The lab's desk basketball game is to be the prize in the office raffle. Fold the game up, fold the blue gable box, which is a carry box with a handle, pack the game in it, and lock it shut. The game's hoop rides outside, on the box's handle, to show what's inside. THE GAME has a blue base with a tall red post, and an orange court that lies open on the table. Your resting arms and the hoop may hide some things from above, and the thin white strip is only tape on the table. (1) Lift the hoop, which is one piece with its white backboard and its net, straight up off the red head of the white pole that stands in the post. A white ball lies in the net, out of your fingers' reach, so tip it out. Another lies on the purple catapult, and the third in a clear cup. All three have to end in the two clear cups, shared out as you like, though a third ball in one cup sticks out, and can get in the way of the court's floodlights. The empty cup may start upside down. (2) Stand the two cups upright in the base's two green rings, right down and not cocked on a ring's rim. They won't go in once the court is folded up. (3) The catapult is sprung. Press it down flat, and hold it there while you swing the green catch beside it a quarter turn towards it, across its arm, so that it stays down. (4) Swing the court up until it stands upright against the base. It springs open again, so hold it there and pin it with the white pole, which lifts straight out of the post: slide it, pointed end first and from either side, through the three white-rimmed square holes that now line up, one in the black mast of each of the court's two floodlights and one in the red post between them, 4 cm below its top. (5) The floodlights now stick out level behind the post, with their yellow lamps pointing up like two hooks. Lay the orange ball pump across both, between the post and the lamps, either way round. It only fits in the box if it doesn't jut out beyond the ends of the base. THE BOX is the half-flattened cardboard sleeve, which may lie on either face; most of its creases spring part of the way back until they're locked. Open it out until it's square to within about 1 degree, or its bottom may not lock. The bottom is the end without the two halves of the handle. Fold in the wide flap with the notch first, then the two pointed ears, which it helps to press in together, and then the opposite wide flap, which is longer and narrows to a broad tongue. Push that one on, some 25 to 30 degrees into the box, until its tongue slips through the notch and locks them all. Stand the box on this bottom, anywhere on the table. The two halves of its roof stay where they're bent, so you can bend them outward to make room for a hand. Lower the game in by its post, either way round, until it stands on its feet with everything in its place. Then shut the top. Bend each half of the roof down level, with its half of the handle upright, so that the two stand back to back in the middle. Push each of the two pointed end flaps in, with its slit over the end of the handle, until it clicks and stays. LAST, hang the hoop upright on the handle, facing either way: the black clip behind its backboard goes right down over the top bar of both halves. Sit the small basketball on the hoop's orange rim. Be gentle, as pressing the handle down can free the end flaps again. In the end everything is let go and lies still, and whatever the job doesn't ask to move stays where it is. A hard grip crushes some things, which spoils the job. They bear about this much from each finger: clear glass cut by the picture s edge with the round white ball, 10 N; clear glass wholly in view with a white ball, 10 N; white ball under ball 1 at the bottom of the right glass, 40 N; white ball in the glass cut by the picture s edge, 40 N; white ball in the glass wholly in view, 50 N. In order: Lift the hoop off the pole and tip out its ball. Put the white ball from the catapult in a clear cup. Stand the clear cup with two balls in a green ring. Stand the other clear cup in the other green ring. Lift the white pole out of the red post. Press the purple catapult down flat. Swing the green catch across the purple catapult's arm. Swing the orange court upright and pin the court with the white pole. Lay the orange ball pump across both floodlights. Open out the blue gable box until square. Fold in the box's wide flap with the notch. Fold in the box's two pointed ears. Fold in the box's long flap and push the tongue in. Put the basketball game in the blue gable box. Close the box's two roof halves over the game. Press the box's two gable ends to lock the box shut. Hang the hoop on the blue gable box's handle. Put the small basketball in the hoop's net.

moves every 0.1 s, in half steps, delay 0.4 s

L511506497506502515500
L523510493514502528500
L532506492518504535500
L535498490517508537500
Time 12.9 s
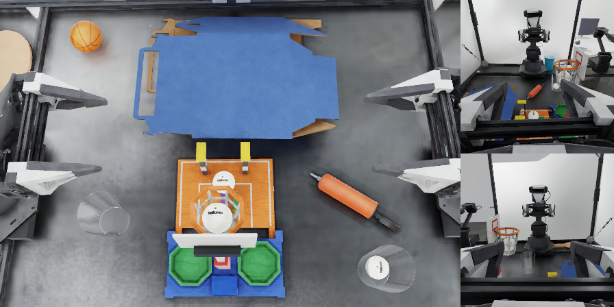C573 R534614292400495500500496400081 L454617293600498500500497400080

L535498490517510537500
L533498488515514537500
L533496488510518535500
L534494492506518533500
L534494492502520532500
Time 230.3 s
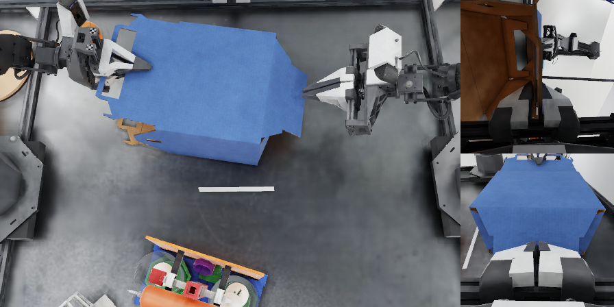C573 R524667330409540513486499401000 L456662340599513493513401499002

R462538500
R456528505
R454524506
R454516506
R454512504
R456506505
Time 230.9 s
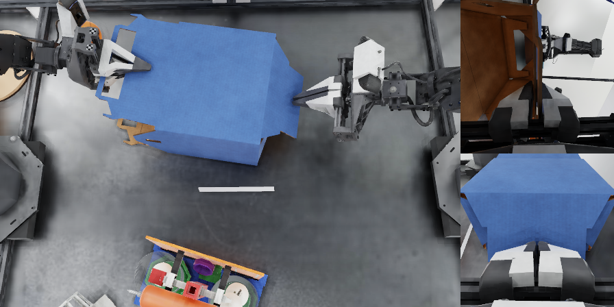C573 R520676331410541513486499401000 L456662340599513493513401499002

R460500506
R465498503
R466494501
R465490503
R468488502
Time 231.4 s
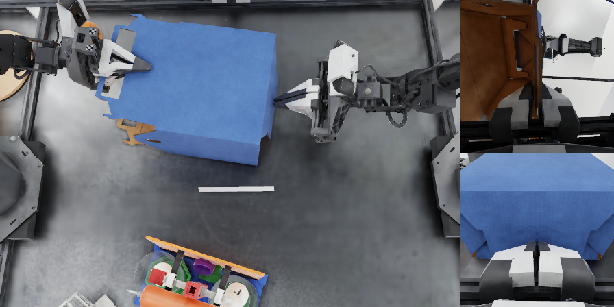C573 R512680332410541513485499401000 L456662340599513493513401499002

R474488502
R474484502
R473482499
R473482499
R473480499
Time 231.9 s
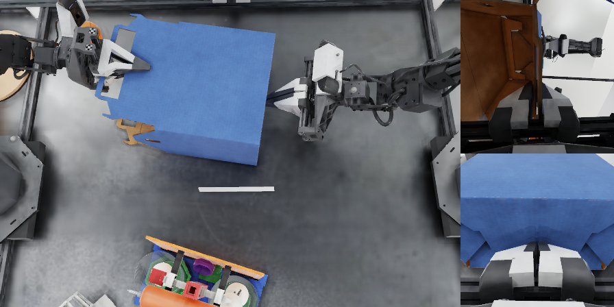C573 R507681333410542513486500401000 L456662340599513493513401499002

R473480499
R477482499
R484484499
R484484497
R486486498
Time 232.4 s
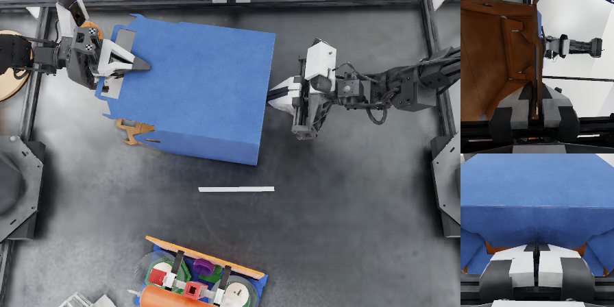C573 R504680333410542513485499401000 L456662340599513493513401499002

R484482497
R486484498
R488486498
R490488497
R493490496
R497492497
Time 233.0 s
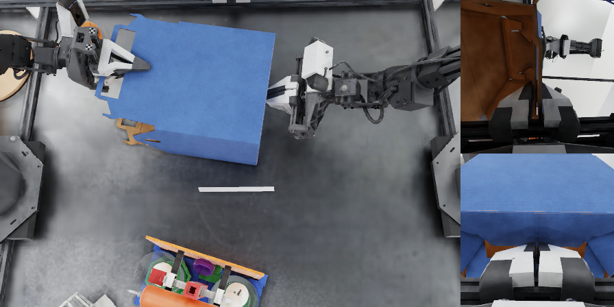C573 R503680334410542513485499401000 L456662340599513493513401499002

R497494497
R499494497
R498494499
R498494499
R498494499
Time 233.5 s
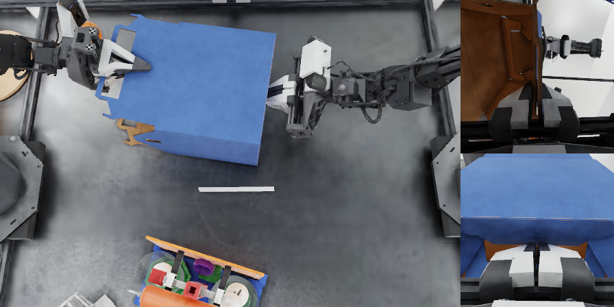C573 R502679333410541513486499401000 L456662340599513493513401499002

R501496498
R498496499
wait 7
R513494500
R526488498
R537486495
R545494498
R555496499497504495500
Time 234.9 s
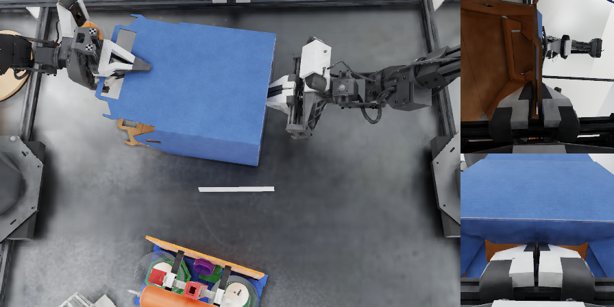C573 R501678333409540513486500401000 L456662340599513493513401499002

R563498500497506495500
R574496499496506494500
R574498499496506492500
R570502500496504492500
R549514499497504491500
